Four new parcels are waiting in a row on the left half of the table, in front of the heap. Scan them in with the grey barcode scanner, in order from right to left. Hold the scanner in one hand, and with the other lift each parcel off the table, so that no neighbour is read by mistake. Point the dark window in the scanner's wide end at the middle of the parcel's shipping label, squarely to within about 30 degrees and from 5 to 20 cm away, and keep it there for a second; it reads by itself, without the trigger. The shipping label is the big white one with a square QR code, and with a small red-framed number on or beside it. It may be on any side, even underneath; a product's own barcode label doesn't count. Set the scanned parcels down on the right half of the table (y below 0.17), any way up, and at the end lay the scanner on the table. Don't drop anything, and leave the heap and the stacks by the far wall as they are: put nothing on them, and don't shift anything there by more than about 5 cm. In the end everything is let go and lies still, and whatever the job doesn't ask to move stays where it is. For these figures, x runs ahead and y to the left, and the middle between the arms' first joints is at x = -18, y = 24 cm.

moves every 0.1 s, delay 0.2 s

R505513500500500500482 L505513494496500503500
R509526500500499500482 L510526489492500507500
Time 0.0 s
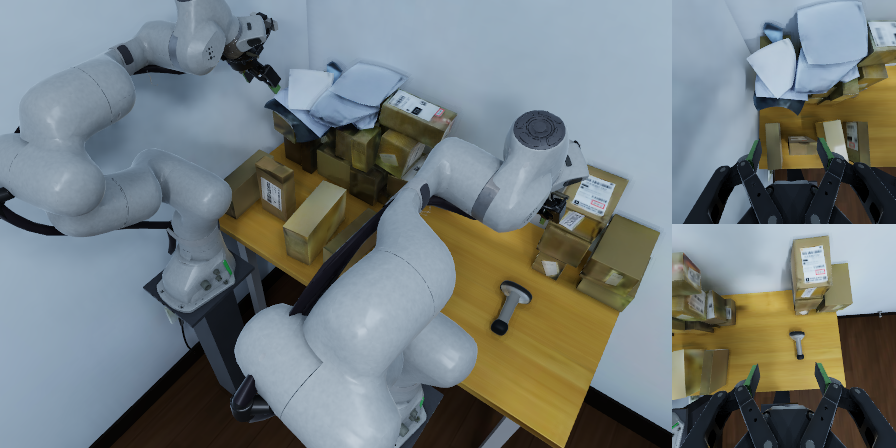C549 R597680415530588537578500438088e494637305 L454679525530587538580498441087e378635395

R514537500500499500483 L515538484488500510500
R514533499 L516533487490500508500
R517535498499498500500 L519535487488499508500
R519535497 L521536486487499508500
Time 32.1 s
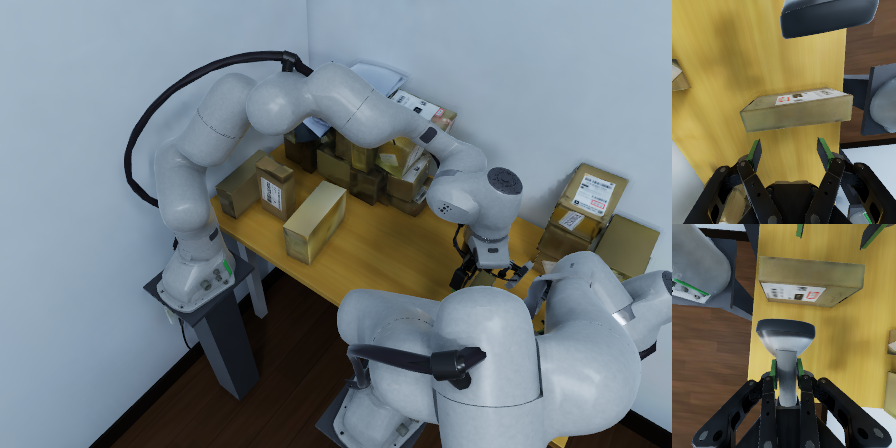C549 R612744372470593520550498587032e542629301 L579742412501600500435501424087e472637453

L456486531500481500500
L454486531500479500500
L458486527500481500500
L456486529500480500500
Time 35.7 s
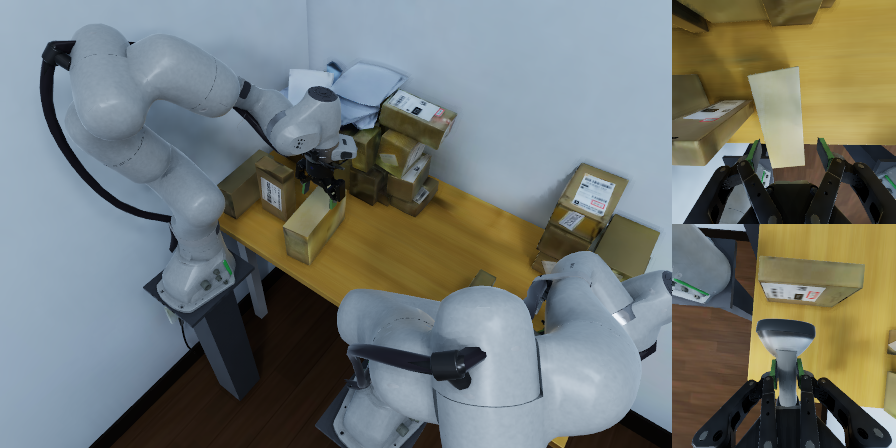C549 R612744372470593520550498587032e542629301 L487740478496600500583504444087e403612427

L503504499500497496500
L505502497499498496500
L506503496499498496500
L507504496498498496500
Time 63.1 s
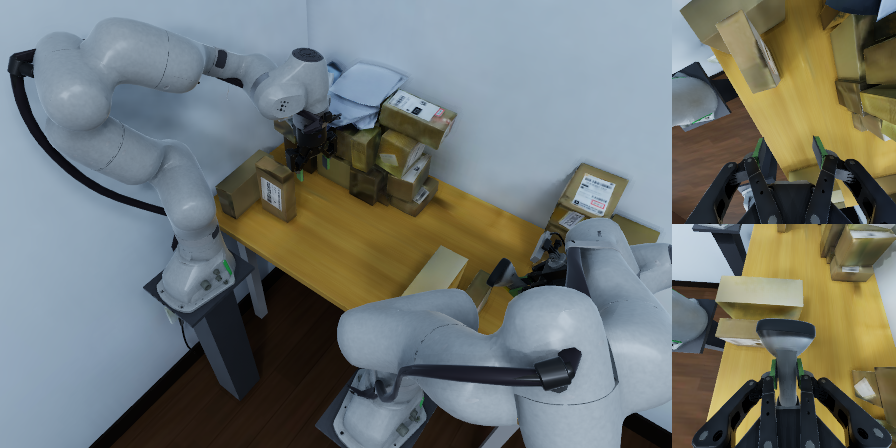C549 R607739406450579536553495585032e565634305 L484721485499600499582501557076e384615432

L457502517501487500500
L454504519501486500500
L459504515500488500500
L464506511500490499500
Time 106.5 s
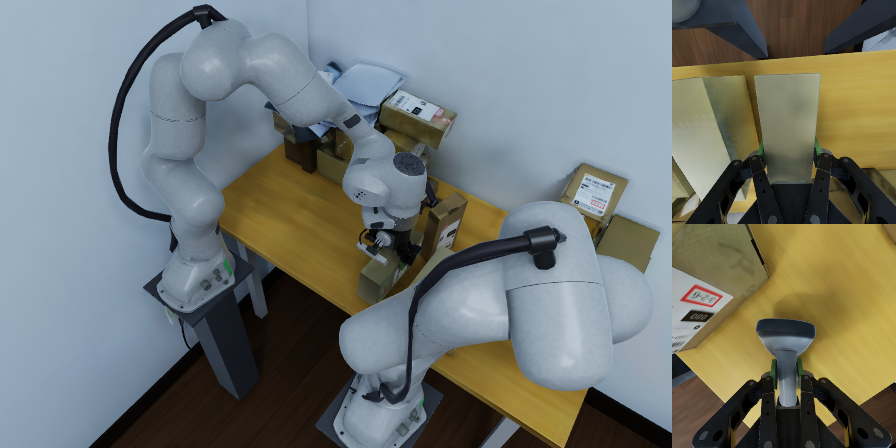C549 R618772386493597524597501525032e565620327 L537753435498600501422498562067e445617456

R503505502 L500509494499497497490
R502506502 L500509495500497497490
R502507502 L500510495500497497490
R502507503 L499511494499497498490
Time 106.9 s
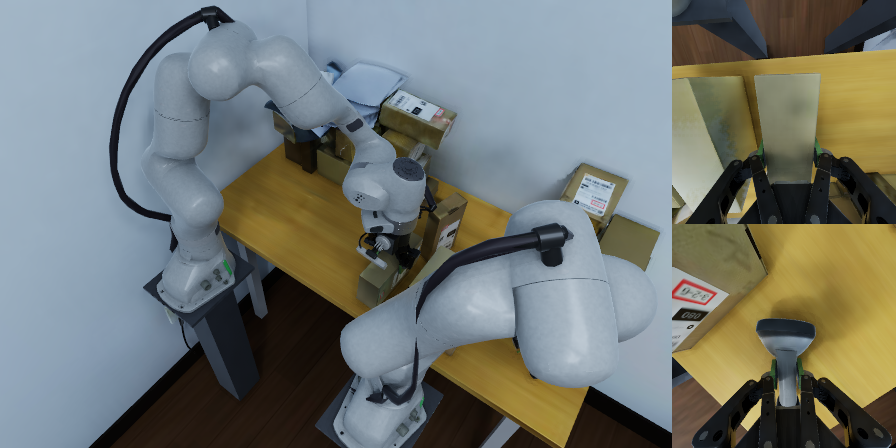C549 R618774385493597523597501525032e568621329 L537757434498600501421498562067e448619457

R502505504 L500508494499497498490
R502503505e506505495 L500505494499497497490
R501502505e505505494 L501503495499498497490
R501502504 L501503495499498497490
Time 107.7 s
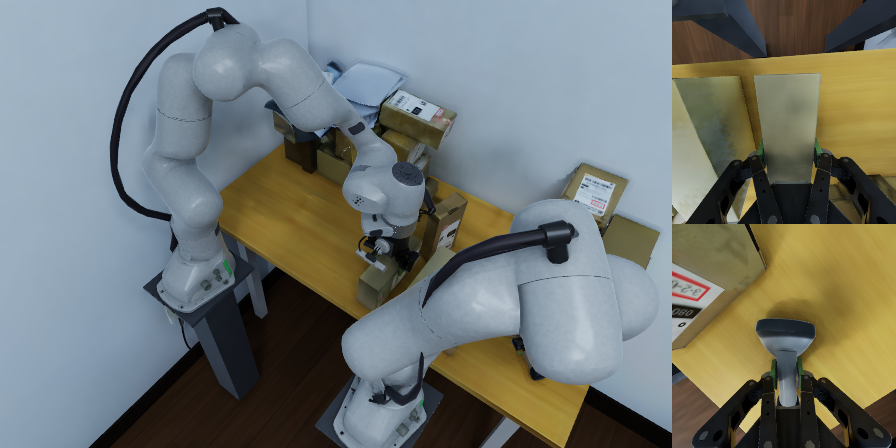C549 R619775385494597522597500526032e569622330 L536759434498600501422498562067e449620458

R500502504 L501503495499497497490
R500502504 L501503495499497497490
R500502504 L501503495499497497490
R500502504502500500539 L501503495499497497521
R500502504502500500539 L501503495499497497521
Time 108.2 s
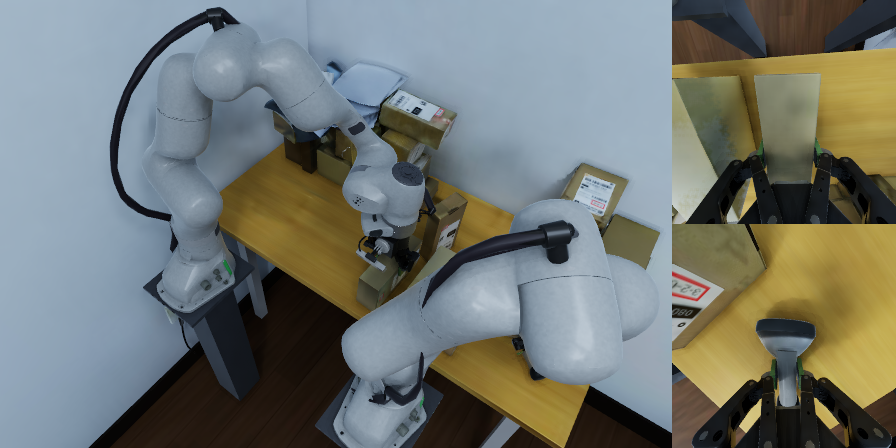C549 R619775385494597521597500526032e569622329 L536759434498600501422497562067e449620458

R500502504502501500539 L500503495499497497521
R500502505502501500530 L500503494498497497515
R500502506502500500518 L498503495
R500501507502500500505 L496503496
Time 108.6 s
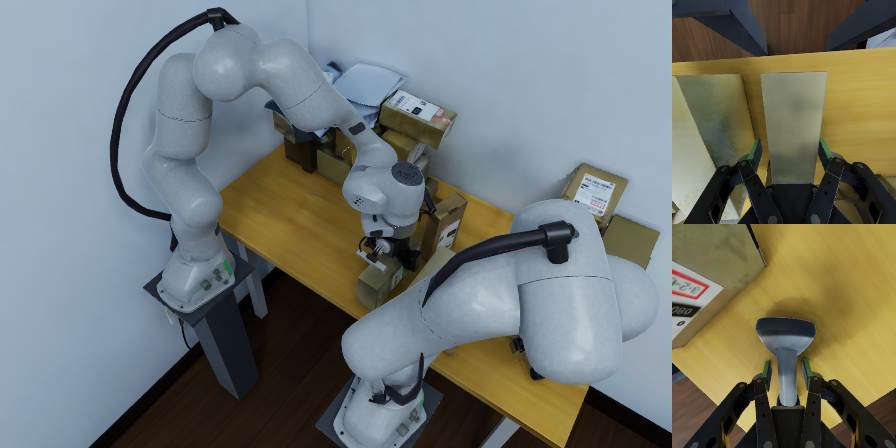C549 R619776384494598521597500526065e569622329 L537759434500600501421499561087e449620458

R500501508 L496502496
R500501508 L496502496
R500501508 L496502496
R500501507 L495502496
R500501507 L495502496
R500501507 L495502497
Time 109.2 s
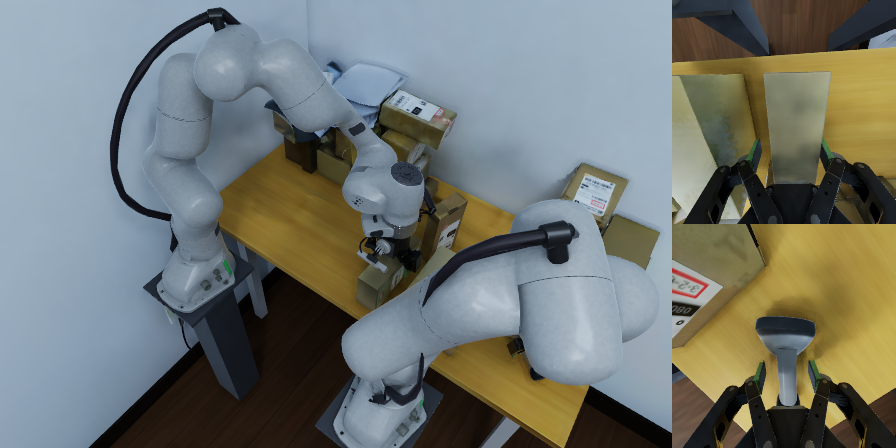C549 R619776384494598521597500526070e569622329 L538759434500600501421500561087e450620458

R500501506 L496501498
R500484506 L497481498
R499466506 L497460498
R498448504 L497440500
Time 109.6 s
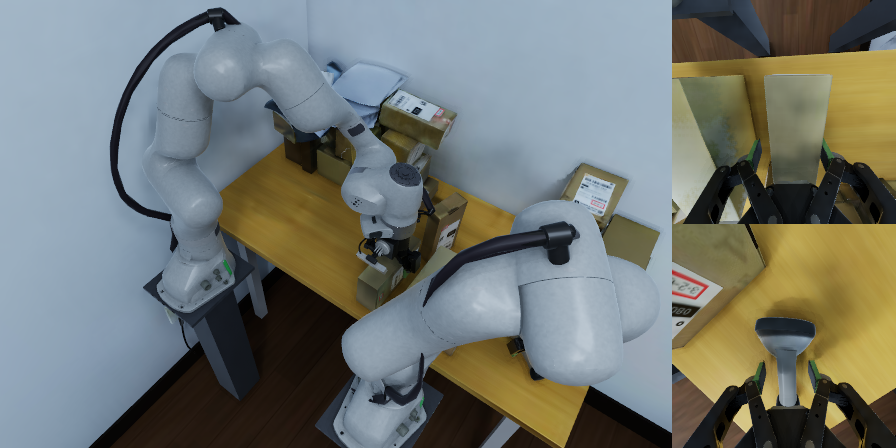C549 R619775385494597522597500526070e567621328 L537760433500600500420500560087e448619457

R496438499 L496426504
R492454494e446492475 L494439507504502500500
R489472495e463497480 L492458507505502500500
R487487500503500502500 L491478504504502501500
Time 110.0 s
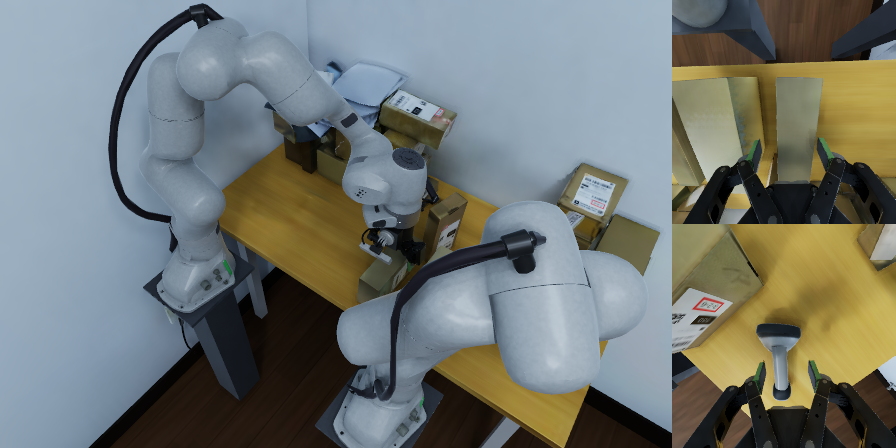C549 R622760386496598521597498526070e557618325 L539745432501600497419503559087e442616453

R485497505504499503500 L491491502
R484500507503499503500 L491497501
R485501506502498503500 L492497501
R486501505502498503500 L492497501
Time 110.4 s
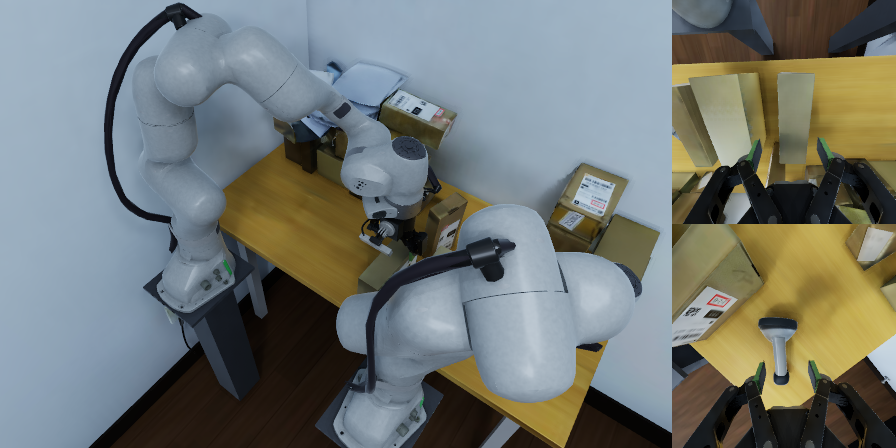C549 R623757385497598521597498524070e551617323 L538741433502600501419501559087e437613448

R486501504502498503500 L494496501
R486501504502498503500 L495496501
R486501504502498503500 L495496501
R486501505502498503500 L495496501
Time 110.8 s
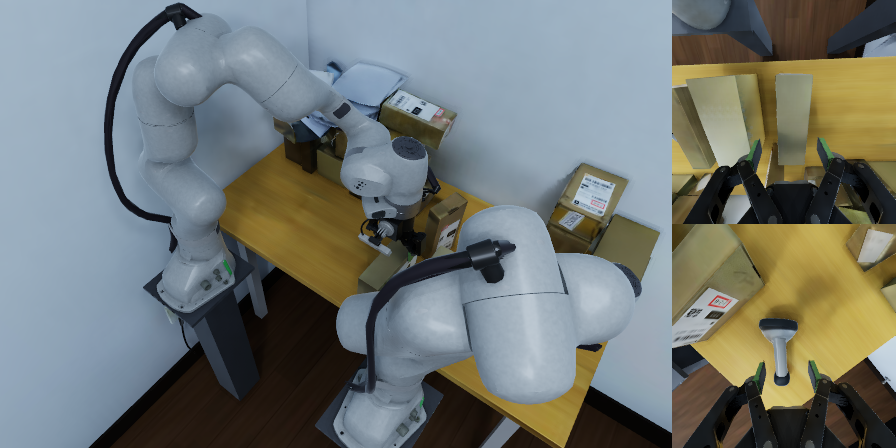C549 R622757385497598522597498524070e551617322 L538741433501600501419501559087e437613449

R487501505502498503500 L495496501
R489500505502499502500 L495496500
R490500504 L496495501
R491500503 L497495501
R491500503 L497495501
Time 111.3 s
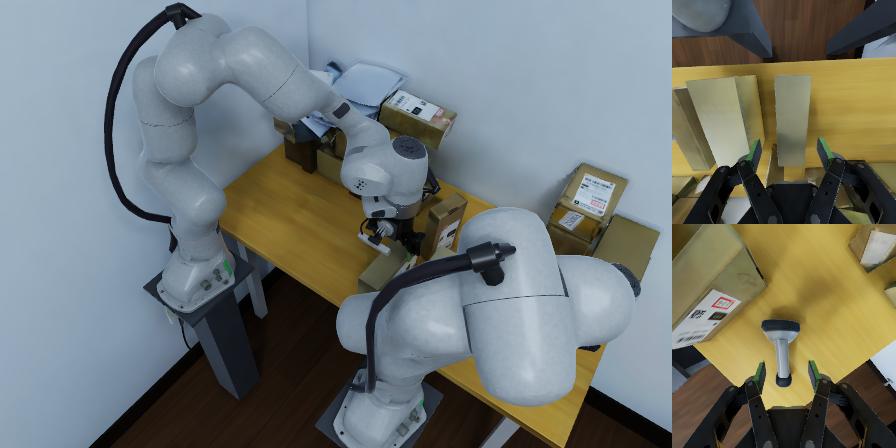C549 R621757385496597522597499525070e551618322 L537741433500600500420501560087e437613449

R491500503 L497495501
R491500503 L498495501
R492500503 L498496502
R492500503 L498496502
R493499502 L498496502
R494499501 L498496502
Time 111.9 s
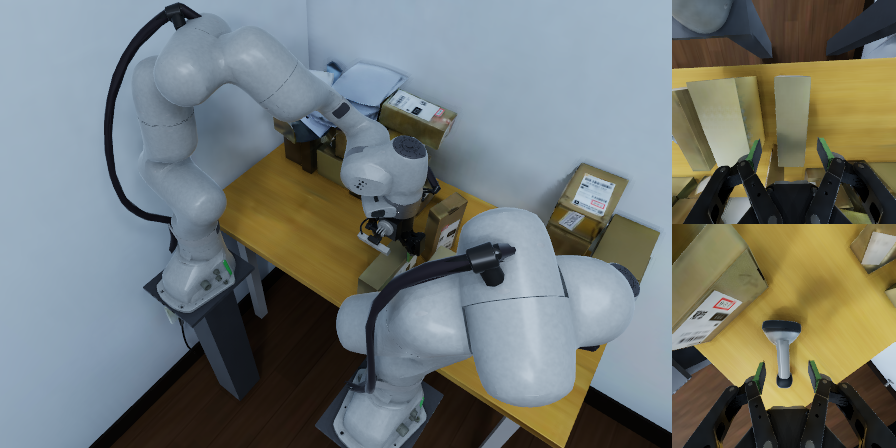C549 R620757386495597522597499525070e551618322 L537741433500600500420501560087e437613448

R494499501 L498496502
R494500501 L498496501
R494500501 L498497501
R494500501 L498498501
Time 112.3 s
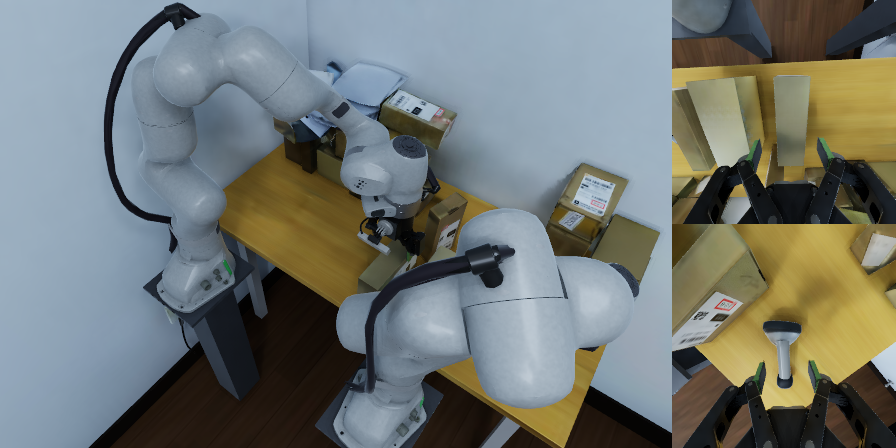C549 R620757386495597523597499525070e551618321 L537740433500600500420500560087e436613448

R495500501
R495500501
R495500501
R495500501
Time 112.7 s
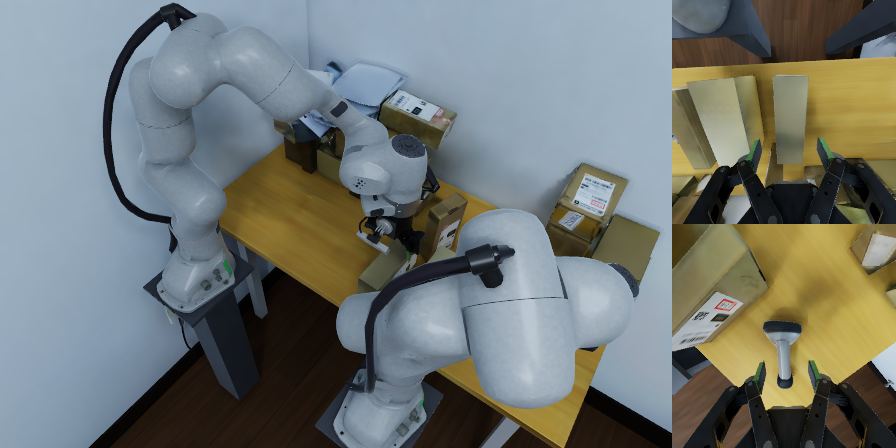C549 R620757386495597523597499525070e551618321 L536740433501600501420500560087e435613447

R495500501
R495500501
R496500501
R498500500
hold
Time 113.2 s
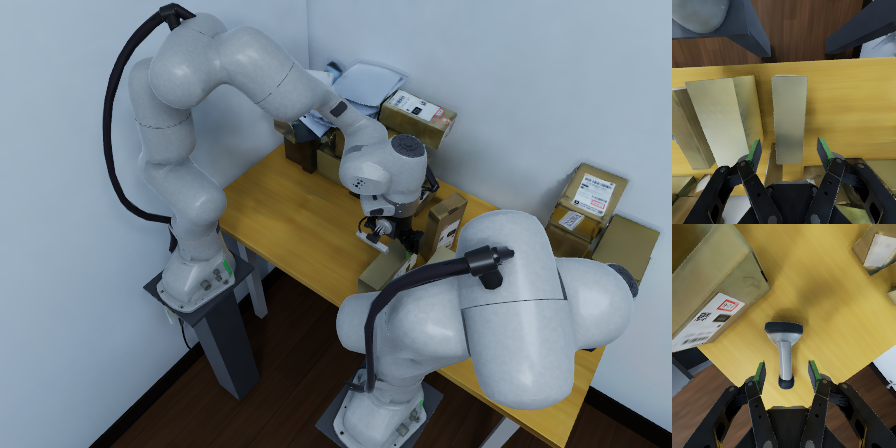C549 R619757386495597523597499525070e551618321 L536740433500600501420500560087e435613447

hold
hold
hold
hold
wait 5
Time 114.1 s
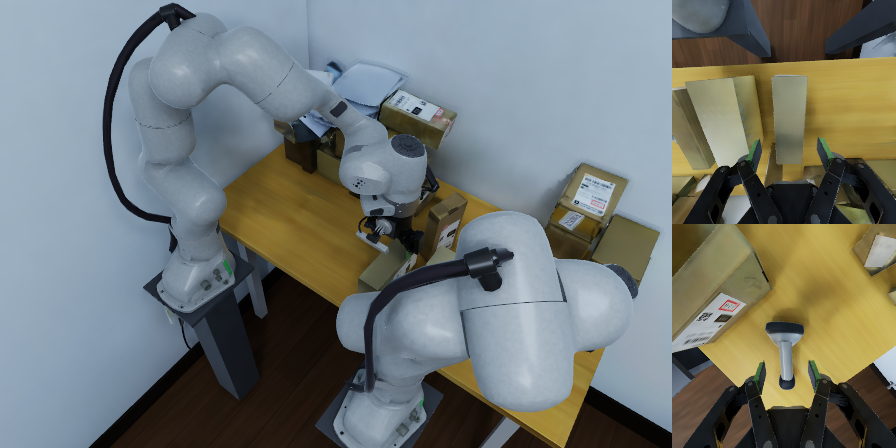C549 R619757386494597523597500525070e550618320 L536740433500600501420500560087e435613447

hold
hold
hold
hold
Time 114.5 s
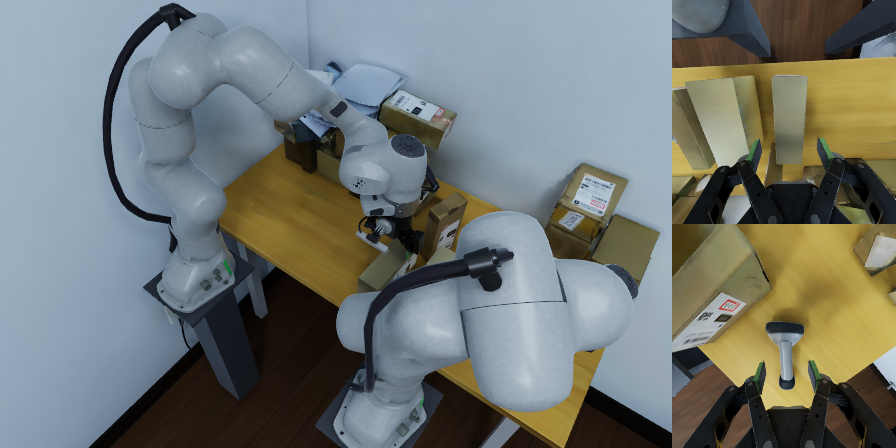C549 R619757386494597523597500525070e550618320 L536740433500600501420500560087e435613447

done
